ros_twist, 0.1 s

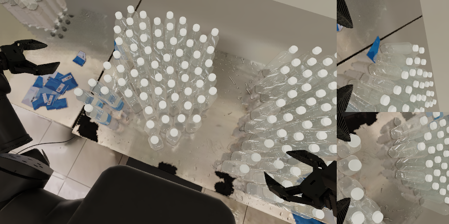R 283 -294 254, 33 53 -78, 86 -51 2, 95. L 379 543 231, 70 -42 -58, -49 -87 4, 95. Camera 162 7 864, 24 9 -97, 36 -93 0

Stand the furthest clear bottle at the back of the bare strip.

right_twist: {linear: {x: -0.003, y: -0.001, z: -0.006}, angular: {x: -0.02, y: 0.02, z: -0.01}}
right_gripper: {position: 0.095}
left_twist: {linear: {x: 0.000, y: 0.000, z: 0.000}, angular: {x: 0.00, y: 0.00, z: 0.00}}
left_gripper: {position: 0.095}
